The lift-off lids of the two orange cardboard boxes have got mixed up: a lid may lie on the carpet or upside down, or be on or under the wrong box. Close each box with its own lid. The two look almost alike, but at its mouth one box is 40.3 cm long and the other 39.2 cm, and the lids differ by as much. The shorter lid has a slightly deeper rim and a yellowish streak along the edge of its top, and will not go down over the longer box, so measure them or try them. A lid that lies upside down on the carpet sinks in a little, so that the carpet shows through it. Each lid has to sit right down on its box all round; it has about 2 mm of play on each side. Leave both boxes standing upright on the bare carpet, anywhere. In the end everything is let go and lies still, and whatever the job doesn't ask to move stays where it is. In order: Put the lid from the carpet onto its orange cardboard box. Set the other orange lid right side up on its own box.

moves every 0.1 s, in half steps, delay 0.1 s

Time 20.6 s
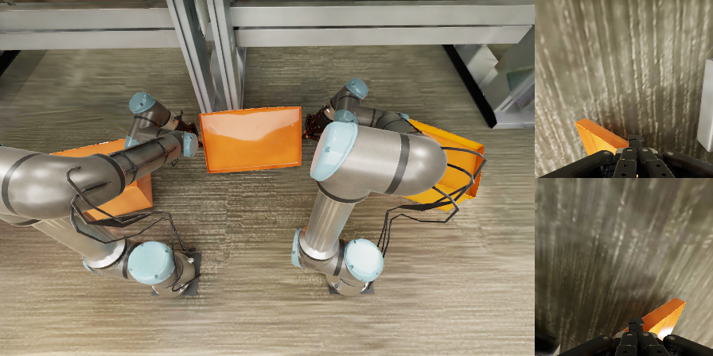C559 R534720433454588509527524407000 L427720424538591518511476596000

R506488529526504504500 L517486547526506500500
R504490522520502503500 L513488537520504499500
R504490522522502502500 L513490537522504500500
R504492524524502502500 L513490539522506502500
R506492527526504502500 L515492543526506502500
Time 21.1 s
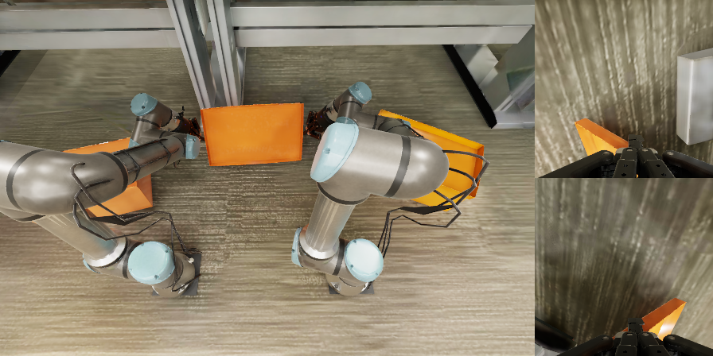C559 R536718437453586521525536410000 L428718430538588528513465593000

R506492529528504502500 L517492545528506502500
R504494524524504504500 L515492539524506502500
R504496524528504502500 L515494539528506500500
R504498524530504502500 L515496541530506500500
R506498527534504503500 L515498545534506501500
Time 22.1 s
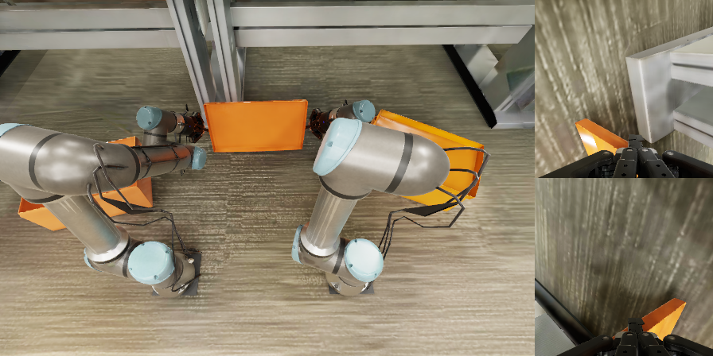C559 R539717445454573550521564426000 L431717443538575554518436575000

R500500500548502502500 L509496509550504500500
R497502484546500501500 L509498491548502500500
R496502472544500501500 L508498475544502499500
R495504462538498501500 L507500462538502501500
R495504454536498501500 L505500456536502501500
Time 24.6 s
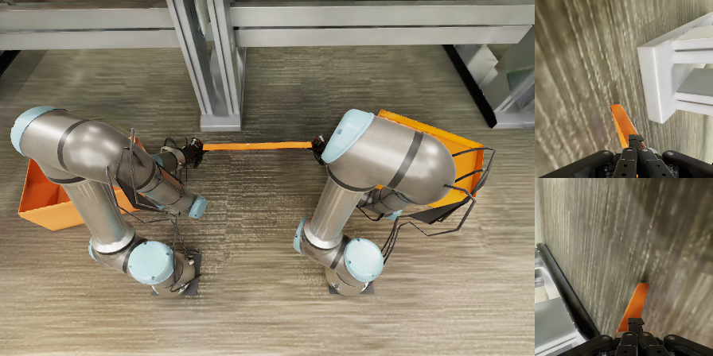C559 R540724422454562564520577439000 L432724421538563567519423561000

R493514463436498501500 L504510468436500497500
R493514465436498501500 L504508468436500497500
R493514465434498501500 L504508468434500497500
R492514467434498501500 L506508468434500497500
R492514467434498499500 L506508470434500497500
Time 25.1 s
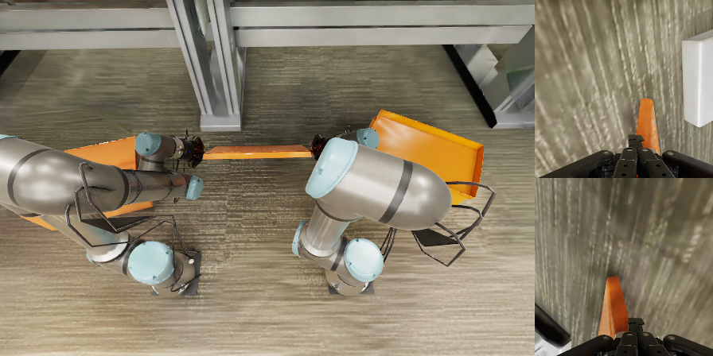C559 R540727417454580539520552417000 L431727416539582542519448583000

R494514467434500499500 L506510470436500497500
R494516467434500499500 L506510470436502497500
R494516469436500501500 L506510472438502497500
R494512477450500500500 L506508478450502498500
R494512479454498501500 L505506480454500499500
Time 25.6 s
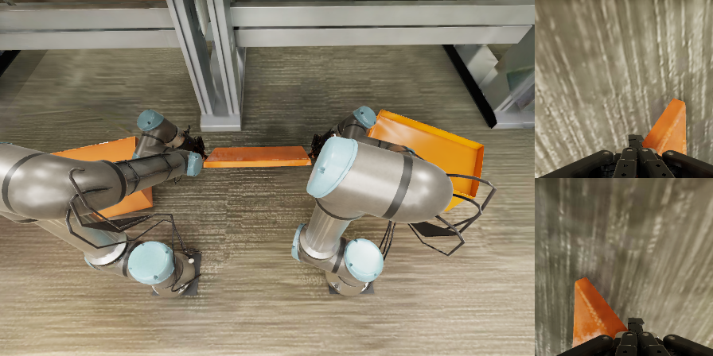C559 R540729413455588510520522405000 L432730412539591513519479596000

R493512481456498501500 L505506482456500499500
R493512481460498501500 L507506484460500497500
R493512481460500501500 L507506486460500497500
R493512483462500501500 L507506486462500497500
R495512486464500501500 L507506488464500497500
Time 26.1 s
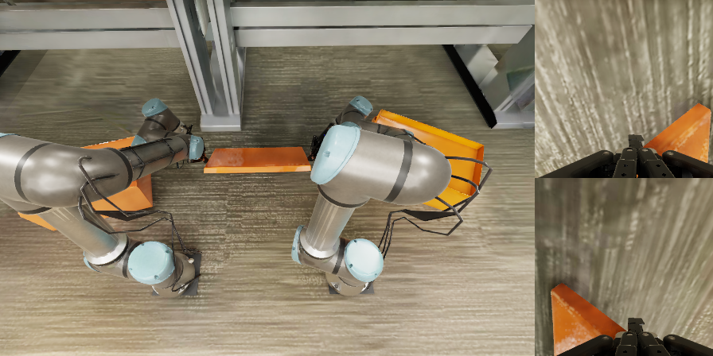C559 R540731410455589490521500402000 L432731409539592492518501598000

R495510486466500501500 L507504488468500498500
R495510488470500502500 L507504490470500498500
R495508488472500502500 L507504492472500498500
R495508490474500502500 L507504492474500498500
R493508491476500502500 L506504494478500498500
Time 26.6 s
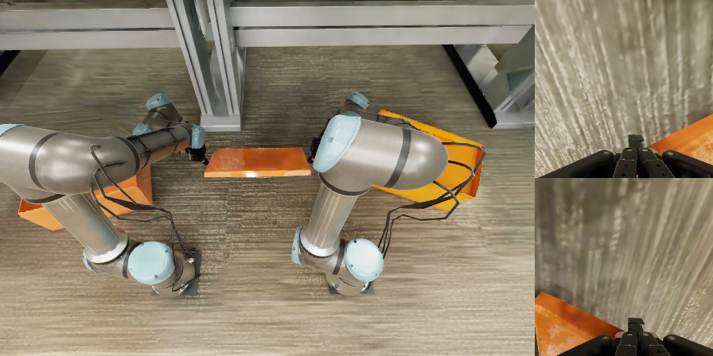C559 R540732408455586476520483403000 L432733407539589476518518597000

R493508491478500500500 L504502494478500498500
R493508491478500500500 L504502494480500499500
R494506494484500501500 L506500496484500499500
R494506494484500501500 L506500496486500497500
R494506494484500501500 L506500496486500497500
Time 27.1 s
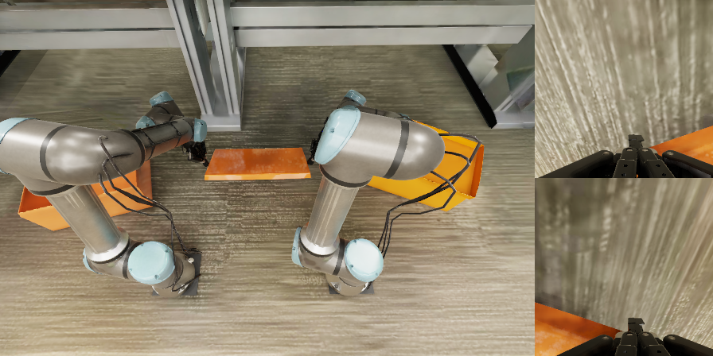C559 R540733407455583466520473406000 L432734406539586467518528594000

R494506494482500501500 L506502496484500497500
R494506494482500501500 L506502496482500499500
R494506494482500503500 L506502496482500499500
R494506494480500503500 L506502496482500499500
R494506494480500503500 L506502496482500499500
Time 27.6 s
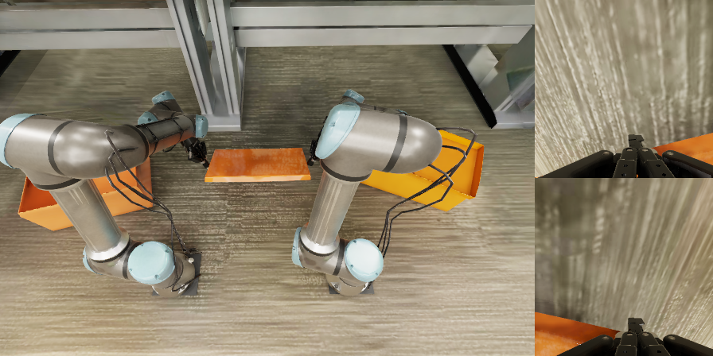C559 R540734406455579460520465409000 L432734405539582459518536591000

R494506494486500501500 L506502496486500497500
R494504496490500501500 L506500498490500497500
R494504498494500502500 L506498500
R494502498 L506498500
R494502500 L506498502
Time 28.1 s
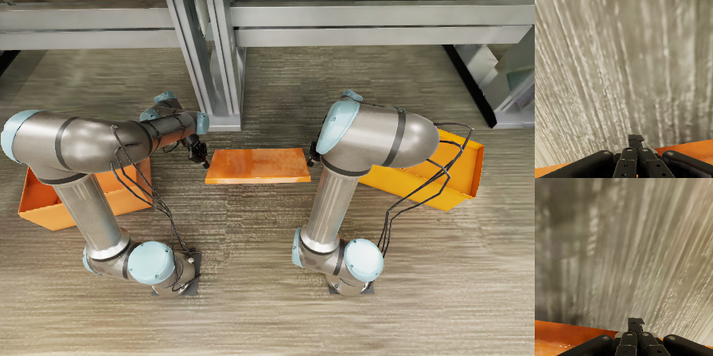C559 R540735406454576454520459411000 L432735404540579454519542589000

R494502500 L506496502
R494502500 L506496502
R494502500 L506496502
R462476497502498502500 L474470496504498500500
R432450495506496502500 L443442488506498500500
R402426493508496503500 L413416482510496501500
R382410493510494503500 L393400476512496501500
R372402491512494503500 L382392473512494501500
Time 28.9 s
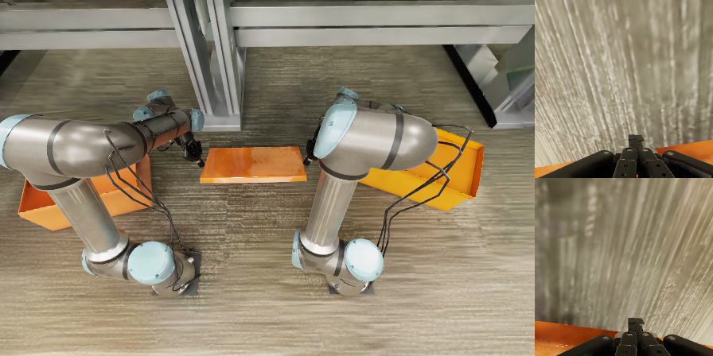C559 R534730405455577455521460411000 L426730403540580455518541589000

R366398490512494505500 L378386471512494501500
R364396490512494505500 L376384471512494501500
R364394490512496505500 L376384471512494501500
R362394490512496505500 L376384471512494503500
R362392490512496505500 L376384471512496503500
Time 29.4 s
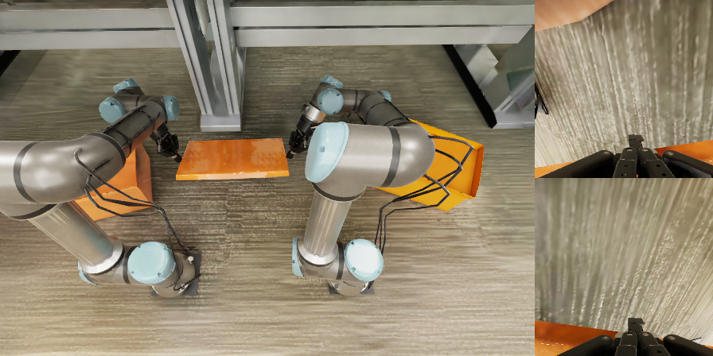C559 R515715404455579458525465409000 L407714399540583461514536592000

R362392490512494505500 L374384469512496503500
R362392490512494505500 L374384469512496501500
R384412491510496503500 L396404474512496501500
R406432493508496503500 L417426478510496501500
R426450495506498502500 L437446483508496501500
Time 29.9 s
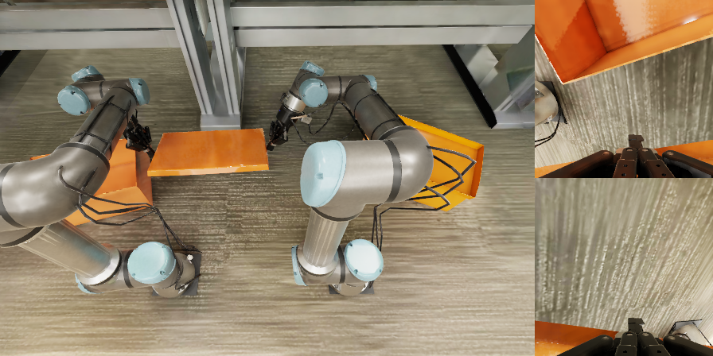C559 R496700403455581461527471408000 L388698395540586467512531594000

R438462495 L449458486506498500500
R444468496504498502500 L457464489
R448472496 L459468491504498500500
R454474499504498502500 L465472491
R452482498 L465478491504498500500
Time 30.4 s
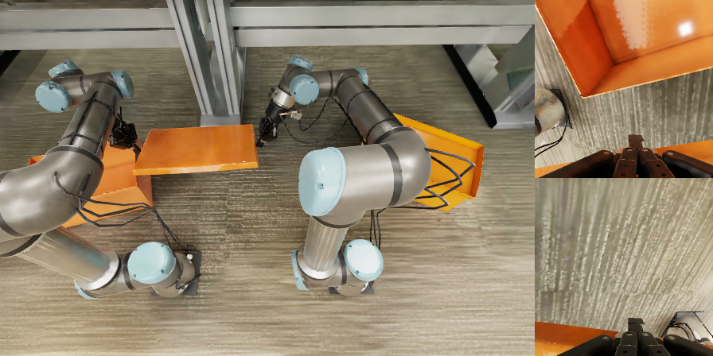C559 R487695402455581463528473408000 L380692392540587470510528595000

R452488498506498502500 L463486491
R448494498506498502500 L459490491506498500500
R446498498506498504500 L457494491506498500500
R444500498504498504500 L457494489506498500500
R444500498504498504500 L455496491506498500500
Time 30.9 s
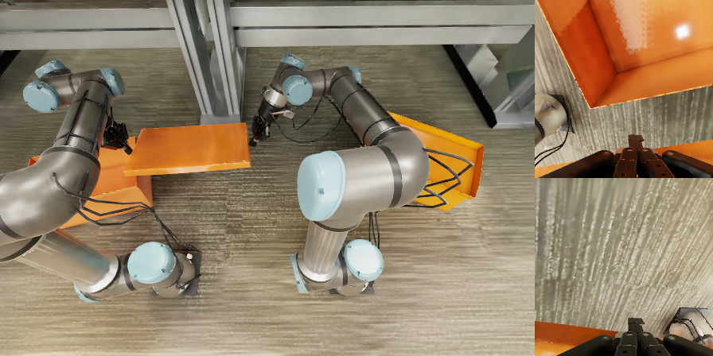C559 R480693402455582464530476407000 L373690391539588472509526596000

R448500496 L461496491
R448500496504498502500 L461496491
R448502496 L459498491504498500500
R446502498504498502500 L459500491
R446502498 L457500491504498500500
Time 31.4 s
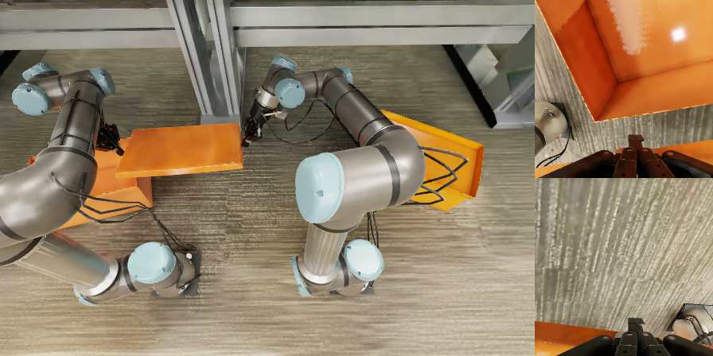C559 R474694401455582465530478407000 L367690389539588475508524597000

R444502498504496502500 L457500491506498500500
R444502498504496502500 L455500491506498500500
R448502496504496502500 L459500491
R448504496 L459500491
R448504496504498502500 L459500491504498500500
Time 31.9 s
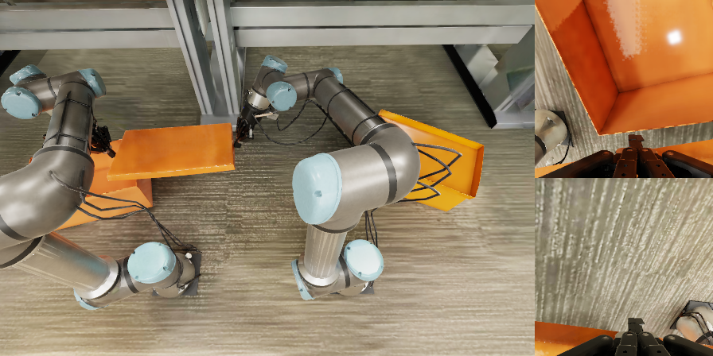C559 R466694401455583466532480407000 L359690388539589477507522597000

R446504496504498502500 L459500491
R444504498506498502500 L457500491504498500500
R444502498506498504500 L455500491506498500500
R444502498506498504500 L455500489506498500500
R448502496 L459500491
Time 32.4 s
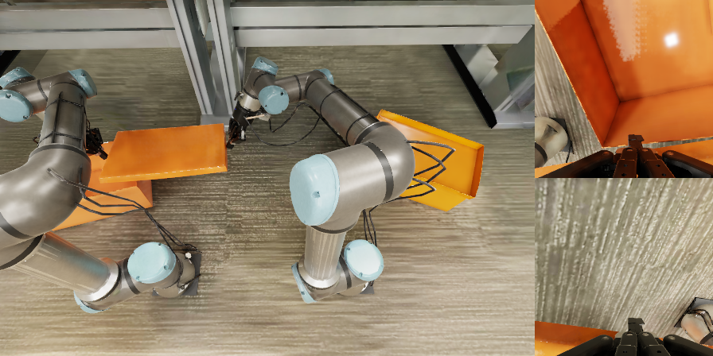C559 R460695400455583468533482407000 L353690386539590479506520598000

R448502496 L459502491
R448502496504498502500 L459502491504498500500
R446502496 L459502491
R446502496504498502500 L457502491504498500500
R444504496 L457500491504498500500
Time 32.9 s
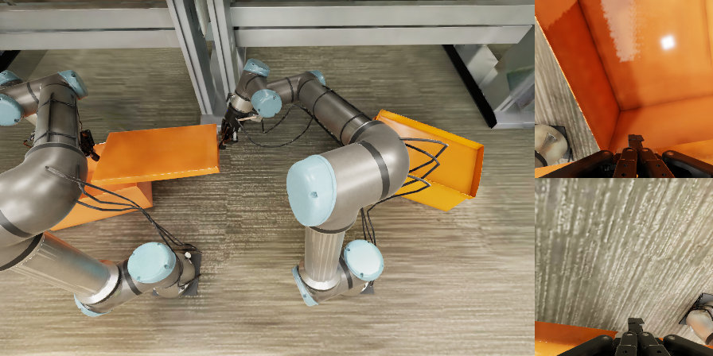C559 R453695400455584469534484407000 L346691384538590481505518598000

R444504496504496502500 L455500491506498500500
R448504496 L459500491
R448502496504496502500 L459500491
R448502496 L459502491504498498500
R446502496504498502500 L457502491504498498500
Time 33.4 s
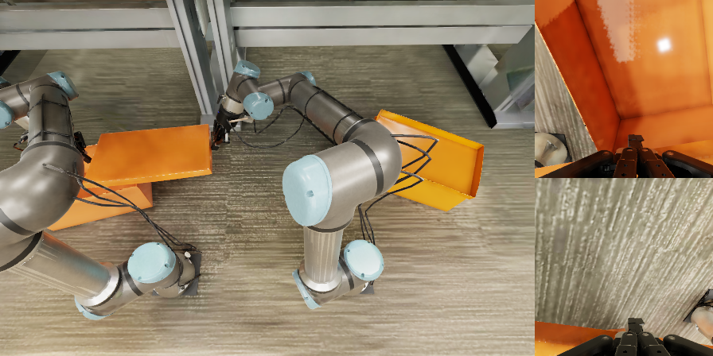C559 R445696399455584470535486407000 L339691383538591484504516599000

R444502496506498502500 L457502489504496500500
R444504496506498502500 L457502489
R444504496506498502500 L455502489504498500500
R448504496 L461500491
R448504496 L461500491506498500500
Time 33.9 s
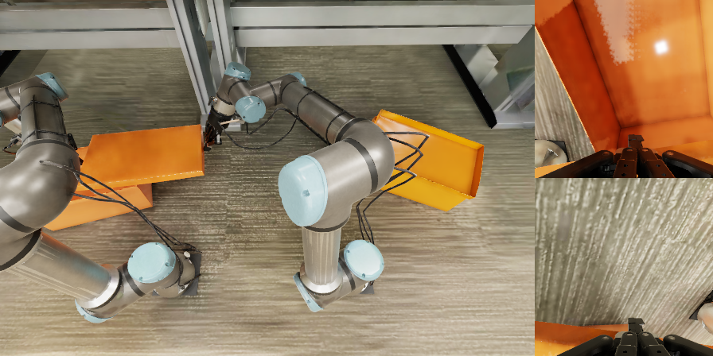C559 R438696399455585472536489407000 L332692381538591486503514599000

R448502496504496502500 L459500491
R446502496 L459502491
R446502496504496502500 L457502491504498500500
R444504496504496502500 L457502491504498500500
R444504496504498502500 L455502491
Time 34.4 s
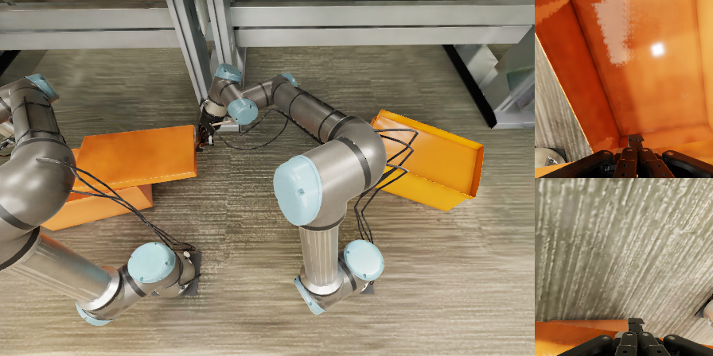C559 R431697399455585473537491408000 L325692379537592489501511599000

R448504496 L459502491504498500500
R448502496504498502500 L459502491504498500500
R448502496504498502500 L459502491506498500500
R446502496506496502500 L459502491
R446504496506496502500 L457502491
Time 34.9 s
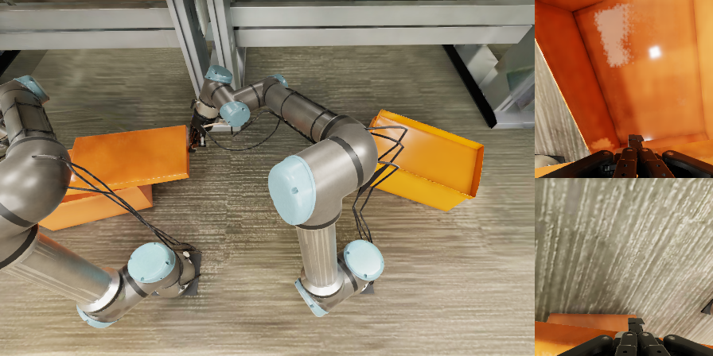C559 R424697398454585475538492408000 L319693378537592491500509600000

R444504496506496502500 L457502491504498498500
R444504496504498502500 L457502489504498498500
R448504494 L461502489
R448504494504498502500 L461502489504498500500
R448504494 L461500491
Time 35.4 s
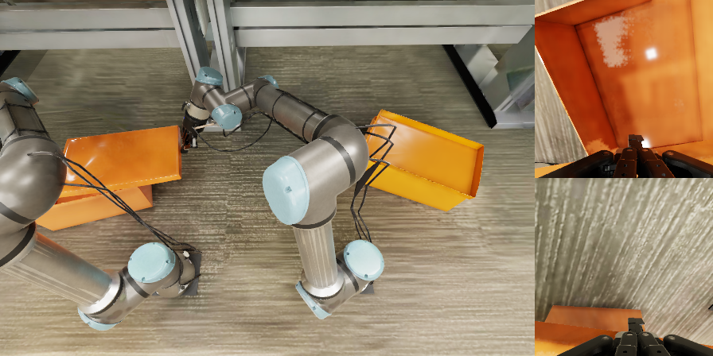C559 R417698398454586476539495408000 L312693376537593493500507600000

R448502494504496502500 L459500491506498500500
R446502494504496502500 L457502491
R444502494504496502500 L457502491
R444504496506496502500 L457502491506498500500
R448504496 L461502491
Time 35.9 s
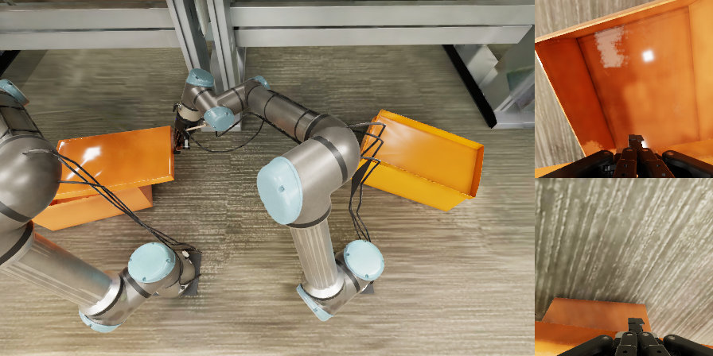C559 R410699397454586477540497408000 L305694375536593496499505600000

R448504496 L461502491
R448504494 L461502491504498500500
R446502494504498502500 L459502491
R446502494 L457502491504498498500
R444502494506498502500 L457502491506498498500
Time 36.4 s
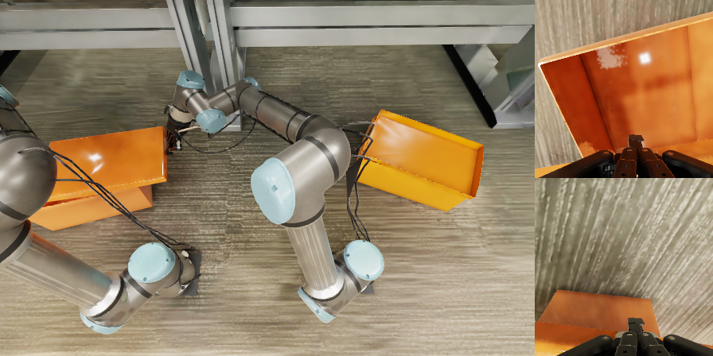C559 R403699397454586479541499409000 L298694373536593498498503600000

R444504494506496502500 L457502491
R448504494504496502500 L460502493
R448504494 L460502493504498500500
R448504494504498502500 L461502491
R446504494 L459502491504498500500
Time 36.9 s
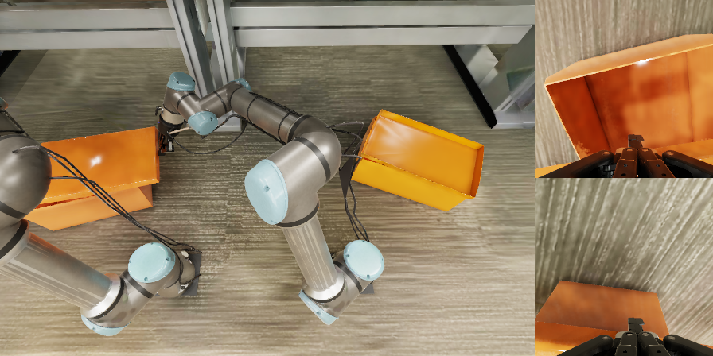C559 R396700397453586480542501409000 L291694371536593501497501600000

R446504494506498502500 L457502491504498500500
R446502494506496502500 L457502491506498500500
R448502494504496502500 L459502491
R450502494 L461502491
R460502495 L470502494
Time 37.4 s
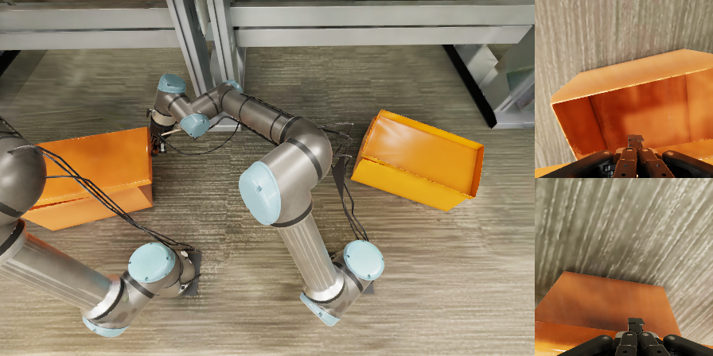C559 R389700396453586482543504410000 L285695370535594503496498600000

R462504495502498502500 L474502496504498498500
R466504493 L476502496
R466504493504498500500 L478502496
R466502495 L478500496
R468502496 L480500497502498500500
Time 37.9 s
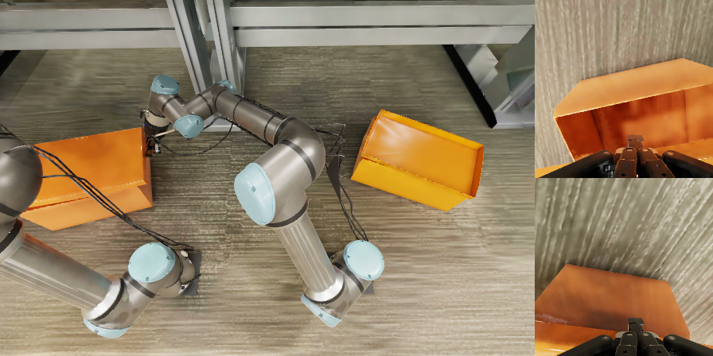C559 R383700396453586482543505410000 L279695369535594505495497600000

R470502496 L482500497
R472502496 L484500497
R474502494 L484500497
R476502494502498502500 L486500497
R478502494 L488502497502500498500
